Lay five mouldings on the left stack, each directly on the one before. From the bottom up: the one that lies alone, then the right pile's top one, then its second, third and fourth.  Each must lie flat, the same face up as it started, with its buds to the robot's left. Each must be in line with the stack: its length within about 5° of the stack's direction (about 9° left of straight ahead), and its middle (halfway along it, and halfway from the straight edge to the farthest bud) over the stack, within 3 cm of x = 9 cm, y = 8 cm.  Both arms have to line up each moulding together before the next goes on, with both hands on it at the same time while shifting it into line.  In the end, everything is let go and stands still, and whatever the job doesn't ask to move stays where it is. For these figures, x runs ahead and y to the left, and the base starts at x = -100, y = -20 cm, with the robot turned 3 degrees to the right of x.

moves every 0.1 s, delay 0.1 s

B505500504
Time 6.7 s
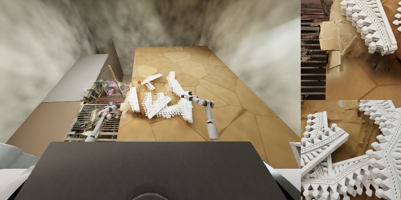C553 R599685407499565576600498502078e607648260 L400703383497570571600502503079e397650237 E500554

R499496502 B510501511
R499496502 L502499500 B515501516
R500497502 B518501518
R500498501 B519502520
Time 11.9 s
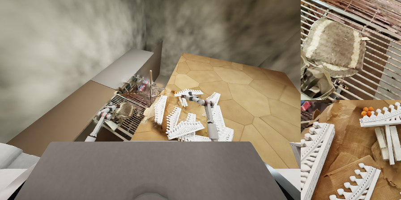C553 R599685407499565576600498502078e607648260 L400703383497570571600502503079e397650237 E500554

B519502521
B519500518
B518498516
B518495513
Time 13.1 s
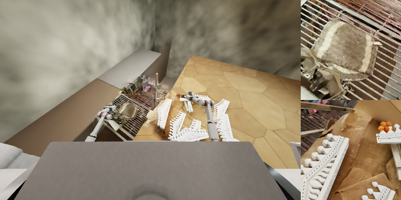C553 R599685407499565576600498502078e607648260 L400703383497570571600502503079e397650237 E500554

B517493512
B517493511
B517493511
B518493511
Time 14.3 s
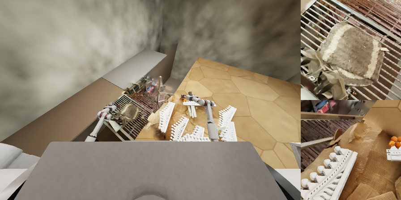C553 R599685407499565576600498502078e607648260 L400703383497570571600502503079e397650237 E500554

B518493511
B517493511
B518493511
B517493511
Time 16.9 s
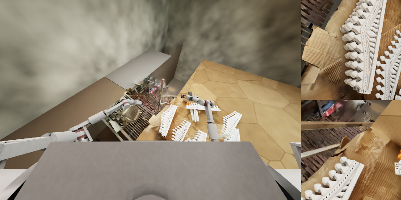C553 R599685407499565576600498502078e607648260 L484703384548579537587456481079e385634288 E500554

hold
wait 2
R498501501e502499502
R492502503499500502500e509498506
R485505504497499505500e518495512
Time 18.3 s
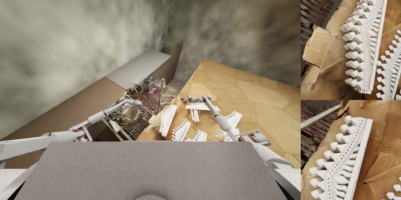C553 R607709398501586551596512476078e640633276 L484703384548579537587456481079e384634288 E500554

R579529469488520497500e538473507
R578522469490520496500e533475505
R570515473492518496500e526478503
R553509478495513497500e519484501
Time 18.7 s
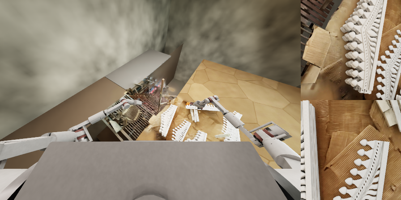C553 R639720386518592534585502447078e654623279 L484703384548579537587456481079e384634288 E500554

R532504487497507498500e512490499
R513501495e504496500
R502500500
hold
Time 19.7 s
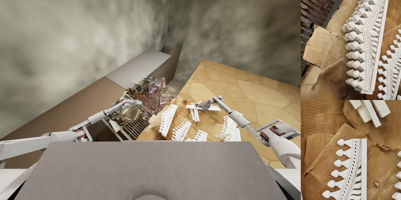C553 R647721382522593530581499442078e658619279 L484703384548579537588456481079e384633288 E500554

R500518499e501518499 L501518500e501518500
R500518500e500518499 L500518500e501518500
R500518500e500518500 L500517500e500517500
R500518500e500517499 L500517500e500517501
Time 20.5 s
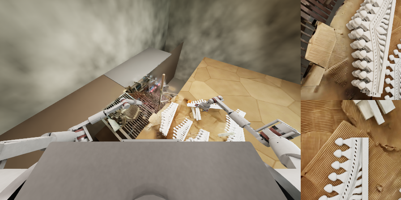C553 R648721382522593530581499442078e658620279 L484703384548579537588456481079e384633288 E500554

R500518500e501517499 L500517500e501518500
R500518500e501518499 L500517500e501518500
R500517500e500518499 L500518500e501517500
R500518500e500518499 L500518500e501517500
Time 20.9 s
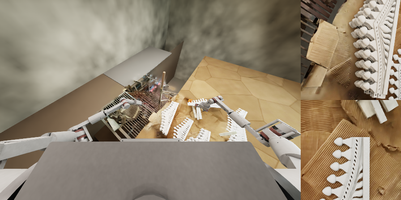C553 R648722382522593530581499442078e658620279 L484703384548579537588456481079e384634288 E500554

R499517499e503519500 L500517500e499520502
R500518500e503520500 L500519500e499521502
R501518500e501519500 L500518500e500519501
R500518500e500518500 L500517500e500518501
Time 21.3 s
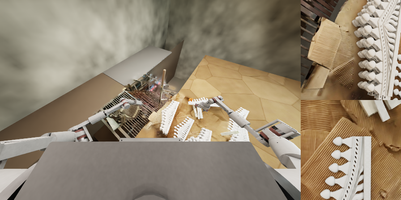C553 R648721382522593530581499442078e657620279 L484703383548579537587456481079e384634288 E500554

R500518500e500518500 L500518500e501518501
R500518500e500518500 L500518500e501518500
R500518500e500518500 L500518500e501518500
R500518500e500518500 L500518500e500517501
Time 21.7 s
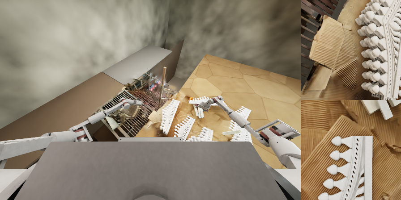C553 R648721382522593530581499442078e657620279 L484703384548579537587455481079e384634288 E500554

R500518500e500518500 L500517500e500517501
R500518500e500518500 L500518500e501518500
R500518500e501518500 L500518500e501518500
R500518500e501517500 L500518500e501518501
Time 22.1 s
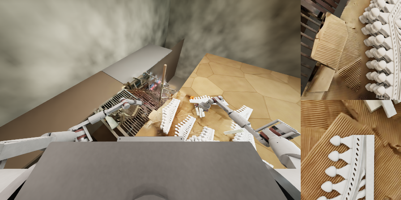C553 R648721382522593530581499442078e657620279 L484703383548579537587456481079e384633288 E500554

R500518500e500518499 L500518500e501518501
R500517500e500518499 L500517500e501517501
R500517500e501517499 L501517500e501517501
R500518500e501518500 L500518500e501518500
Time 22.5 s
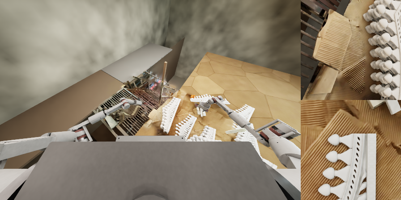C553 R647721382522593529581499442078e658620279 L484703383548579537588456481079e384634288 E500554

R500518500e500518499 L500518500e501518500
R500518500e500518499 L500518500e501518501
R500518500e501518499 L500518500e500517501
R500518500e501518499 L500518500e500518501
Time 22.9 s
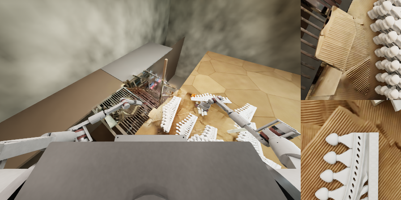C553 R648721382522593529581499442078e658620279 L484703383548579537588456481079e384633288 E500554

R500518500e501517499 L501517500e501518500
R500518500e500517499 L500517500e501517500
R500517500e500517499 L500518500e500517500
R500517500e501518499 L500518500e500518500
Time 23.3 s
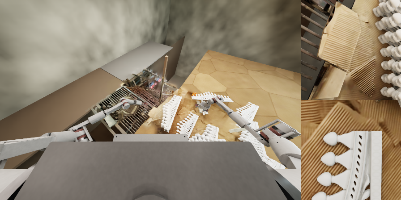C553 R647721382522593529581499442078e658620279 L484703383548579537588456481079e384634288 E500554

R501518500e501518500 L500518500e501518500
R500518500e500518499 L500518500e501518500
R500518500e500518500 L500517500e500517501
R500518500e501518500 L500518500e500518501
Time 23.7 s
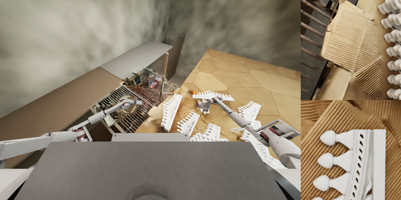C553 R647721382522593529581499442078e658620279 L484703383548579537588456481079e384633288 E500554

R500517500e500518500 L500518500e501518500
R500518500e500518500 L500518500e501518500
R500518500e500517500 L500518500e500517500
R500518500e500518500 L500518500e500517501
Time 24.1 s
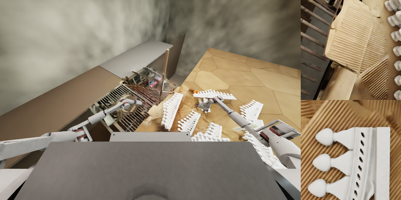C553 R648721382522593529581499442078e658620279 L484703383548579537588456481079e384634288 E500554

R500517500e500518500 L500517500e501518500
R500517501e500518500 L500517500e501518500
R500518500e500518500 L501518499e500518501
R500512500e501512500 L500512500e500512501
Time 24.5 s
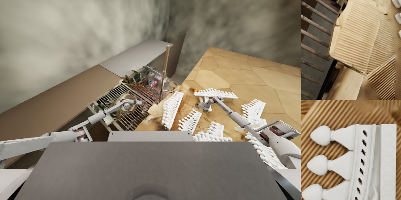C553 R648721382522593529581499442078e658618279 L484703384548579537588456481079e384632288 E500554

R500506500e500505500 L500506500e501506500
R500503500e501503500 L500503500e501503500
R500503500e501504499 L500503500e500504501
R500503500e501504499 L500503500e500504501
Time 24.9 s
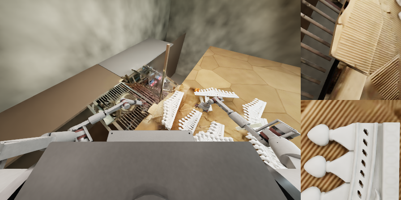C553 R648722382522593529581499442078e657620279 L484703384548579537588456481079e384634288 E500554

R500503500e502504500 L500503500e499505502
R500503500e503505500 L500503500e499506502
R500504500e501504499 L500503501e500505501
R500503500e501503499 L500503500e500504500
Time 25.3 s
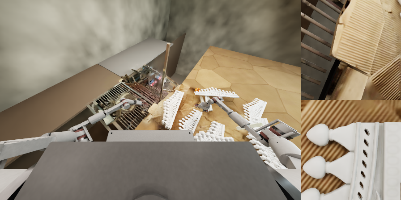C553 R648721382522593530581499442078e657620279 L484703384548579537587456481079e385634288 E500554

R500503500e501504500 L501503500e500504501
R500503500e502504499 L500503500e500505501
R500503500e503505500 L500503500e499506501
R500503500e503505500 L500503500e499506502
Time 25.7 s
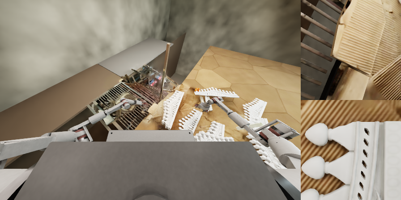C553 R647722382522593529581499442078e657620279 L484703384548579537587456481079e385633288 E500554

R500503500e501504499 L500503500e500505501
R500502500e501503499 L500502500e500503501
Re501502500 Le500502501
Re501502500 Le500502501
Re501502500 Le500502501
Re502502500 Le500502501
Re502502500 Le500502501
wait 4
R502503504500500500492
R505505508501501500492
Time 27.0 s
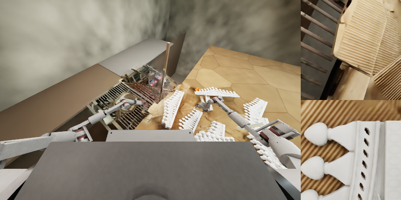C553 R648722382522593529581499442077e656620280 L484703384548579537588456481079e385634288 E500554

R509508514501501500486
R512511519500500500491
R511513517500500500494
R509514513
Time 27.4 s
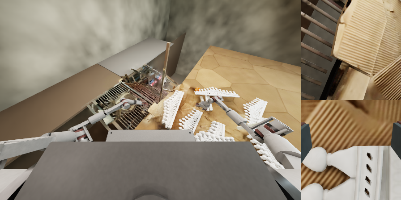C553 R653726390522593531581500441063e652621284 L484703384548579537588456481079e385634288 E500554

R504516508e483509508
R501517503e483510505
R498517499
R498514498
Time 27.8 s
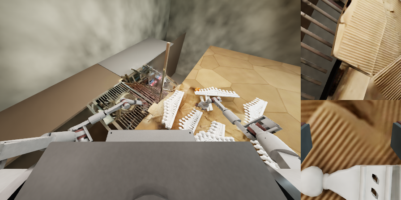C553 R654733392522593530581500441063e647623286 L484703384548579537588456481079e385634288 E500554

R495509494
R492504491
R494502492
R497502495
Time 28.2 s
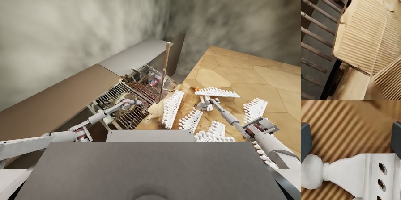C553 R651735389522593530581500441063e646625285 L484703384548579537588456481079e385634288 E500554

R499502497
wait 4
B497504500
B493507499
B489510499
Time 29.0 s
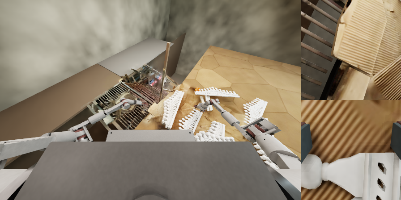C553 R651735389522593531581500441063e646625284 L484703384548579537588456481079e384634288 E500554

B487512499
B486513499
B486513499
B486513499
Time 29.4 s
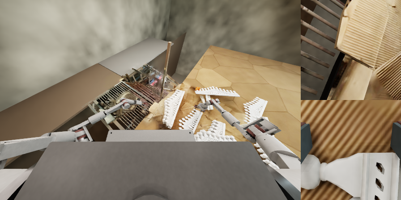C553 R652735389522593530581500441063e647625284 L484703384548579537588456481079e385634288 E500554

B486513498
B486513498
B486513498
B486513498
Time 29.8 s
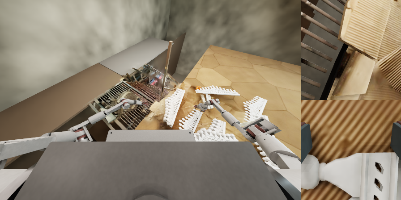C553 R652735389522593530581500441063e647625284 L484703384548579537588456481079e385634288 E500554

B486513498
B486512498
B486512499
B486512499
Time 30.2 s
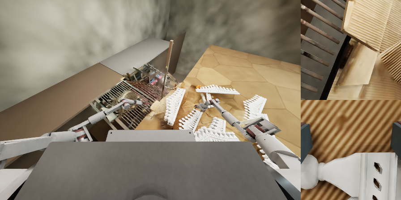C553 R652735389522593530581500441063e647625284 L484703384548579537588456481079e385634288 E500554

B486513499
B486513498
B486513498
B487513498
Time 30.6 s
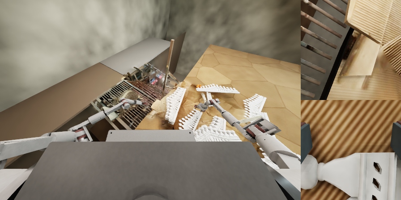C553 R652735389522593530581500441063e647625285 L484703384548579537588456481079e385634288 E500554

B487513498
B487513498
B486513499
B486513499
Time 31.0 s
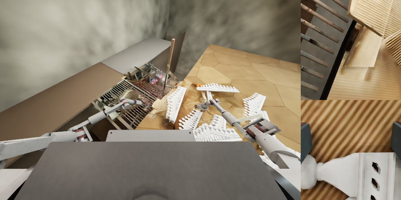C553 R652735389522593530581500441063e647625284 L484703384548579537588456481079e385634288 E500554

B486513498
B486513498
B486513498
B486513498
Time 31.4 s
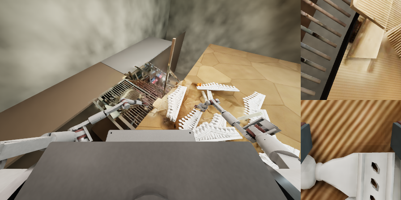C553 R652735389522593530581500441063e647625284 L484703384548579537588456481079e385634288 E500554

B486513498
B486512498
B486512499
B486512499
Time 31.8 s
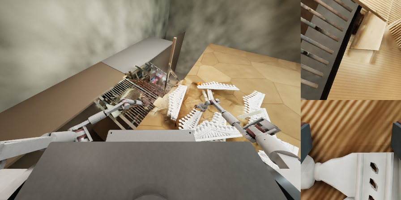C553 R652735389522593531581500441063e647625284 L484703384548579537588456481079e385634288 E500554

B486513499
B486513498
B486513498
B487513498
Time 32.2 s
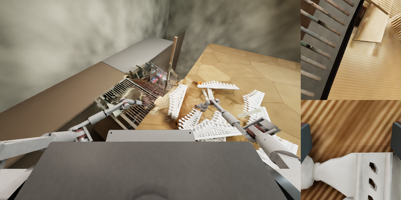C553 R652735389522593531581500441063e647625285 L484703384548579537588456481079e385634288 E500554

B487513498
B487513498
B486513499
B486513499
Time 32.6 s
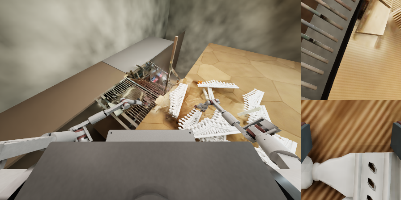C553 R652735389522593530581500441063e647625284 L484703384548579537588456481079e385634288 E500554

B486513498
B485512500
B485511502
B485510504
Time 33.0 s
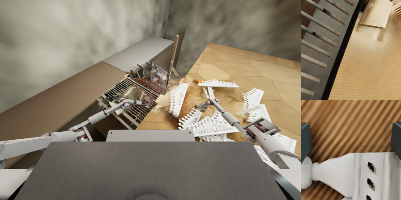C553 R652735389522593530581500441063e647625285 L484703384548579537588456481079e385634288 E500554

B484510505
B484509505
B483509506
B483508506
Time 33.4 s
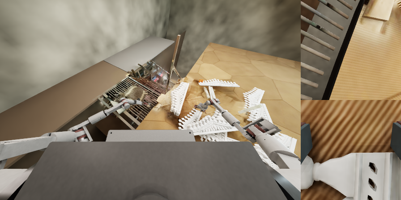C553 R652735389522593530581500441063e647625284 L484703384548579537588456481079e385634288 E500554

B483508506
B483508506
B483508506
B483509506
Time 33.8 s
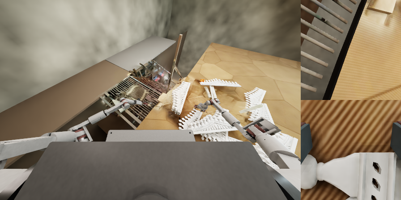C553 R652735389522593531581500441063e647625284 L484703384548579537588456481079e385634288 E500554

B483509506
B483509506
B483508506
B483508506
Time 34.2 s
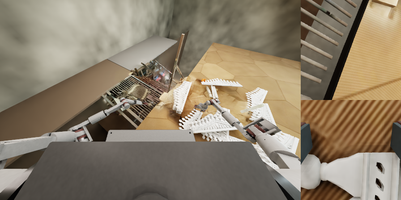C553 R652735389522593531581500441063e647625284 L484703384548579537588456481079e385634288 E500554

B483508506
B483508506
B483509506
B483509506
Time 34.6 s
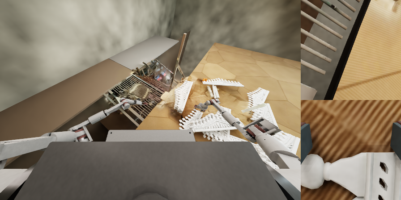C553 R652735389522593531581500441063e647625284 L484703384548579537588456481079e385634288 E500554

B483509506
B483508506
B483508506
B483508506
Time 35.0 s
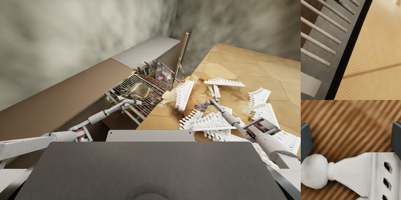C553 R652735389522593530581500441063e647625284 L484703384548579537588456481079e385634288 E500554

B483509506
B483509506
B483509506
B483508506
